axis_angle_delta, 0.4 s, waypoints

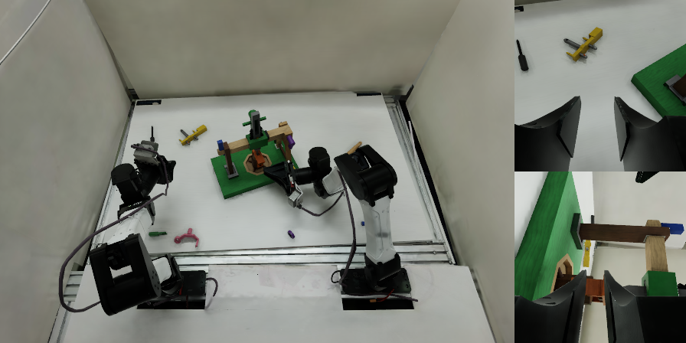R 350 9 82, -11 99 -10, 2 10 100, 18. L 350 335 169, 95 -24 -19, -24 -97 5, 36. Camera -191 23 964, 53 2 -85, -1 -100 -3

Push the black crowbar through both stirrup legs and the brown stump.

right position: -0.6 -1.4 2.7; rotation: -0.06 0.93 -0.35 7.9
left position: 4.2 4.9 -0.2; rotation: 0.24 -0.15 0.96 9.0; gripper: 3.5
